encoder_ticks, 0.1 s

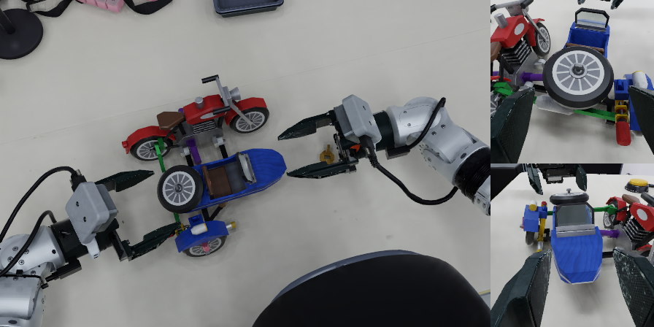R joints -38 -53 47 23 54 -21 64, 279 -68 95, 7 98 -17, 100 -7 4, 47. L joints -23 62 -34 12 -50 -16 -60, 268 114 86, 23 -94 -26, -97 -24 1, 74. Camera 76 54 684, 33 -10 -94, -28 -96 0
1617,1448,2588,2311,2667,1809,2777,47,1783,2759,1663,2185,1476,1872,1370,74

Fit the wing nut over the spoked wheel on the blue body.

1661,1379,2586,2294,2662,1811,2750,47,1784,2761,1666,2192,1474,1867,1364,74
